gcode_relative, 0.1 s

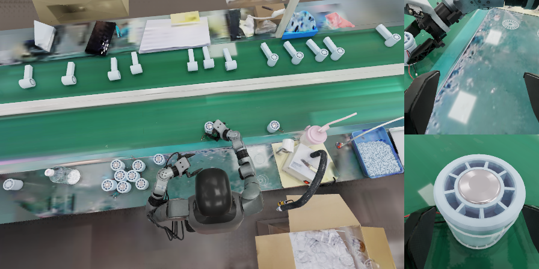R 402 -28 18, 52 68 -52, 79 -62 -3, 73. L 196 60 143, 35 -87 -35, -93 -38 2, 72. Camera 25 45 1111, 30 -2 -95, -8 -100 0

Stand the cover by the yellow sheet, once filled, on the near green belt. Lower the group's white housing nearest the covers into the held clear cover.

T1 G91 G1 X-4.2 Y-5.8 Z7.8 A0.0 B0.0 C0.0 S78.0
T2 G91 G1 X0.0 Y0.0 Z0.0 A0.0 B0.0 C0.0 S71.9
